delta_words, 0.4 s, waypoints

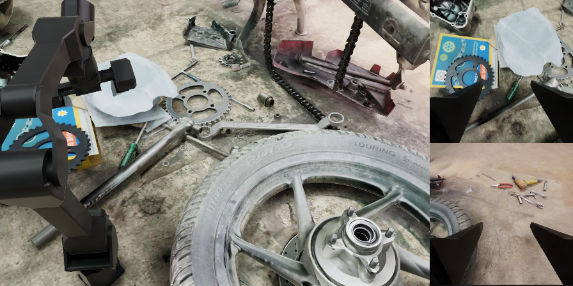R 619 420 104, 46 66 60, 79 2 -62, 86. L -267 508 639, -16 87 46, 93 -2 36, 86. Camera 695, 0 71 70, 100 1 0

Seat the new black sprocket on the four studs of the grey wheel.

L left 120 down 72 near 39 tipnear 6 ccw 28 tipright 3
